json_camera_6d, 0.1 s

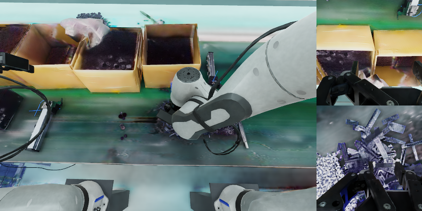R 89 67 740, 0 47 89, -85 -46 24, 39. L -405 -103 431, 1 1 100, -100 0 1, 88. Camera 713, 0 -47 -89
{"right": {"position": [0.089, 0.067, 0.740], "rotation": [-0.523, 0.754, -0.397, -0.852, -0.464, 0.242], "gripper": 0.039}, "left": {"position": [-0.405, -0.103, 0.431], "rotation": [-0.001, 1.000, -0.010, -1.000, 0.000, 0.010], "gripper": 0.088}}

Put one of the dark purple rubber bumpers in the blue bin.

{"right": {"position": [0.089, 0.065, 0.733], "rotation": [-0.522, 0.756, -0.395, -0.853, -0.463, 0.241], "gripper": 0.027}, "left": {"position": [-0.405, -0.103, 0.431], "rotation": [-0.001, 1.000, -0.010, -1.000, -0.001, 0.010], "gripper": 0.088}}
